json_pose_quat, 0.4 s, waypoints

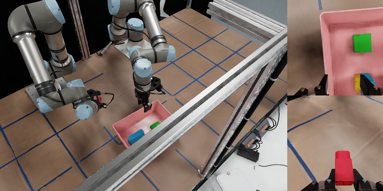R 347 -207 92, -52 47 -71, 67 74 0, 31. L 590 -56 179, 0 1 -100, 99 -16 0, 57. Camera 1143 -543 1172, -48 42 -77, 65 76 1
{"right": {"position": [0.347, -0.207, 0.092], "rotation": [0.356, -0.331, -0.863, -0.136], "gripper": 0.031}, "left": {"position": [0.590, -0.056, 0.179], "rotation": [0.006, -0.763, -0.647, -0.004], "gripper": 0.057}}

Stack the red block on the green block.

{"right": {"position": [0.444, -0.177, 0.146], "rotation": [0.283, -0.621, -0.685, -0.256], "gripper": 0.009}, "left": {"position": [0.481, -0.131, 0.215], "rotation": [0.003, -0.792, -0.610, 0.001]}}
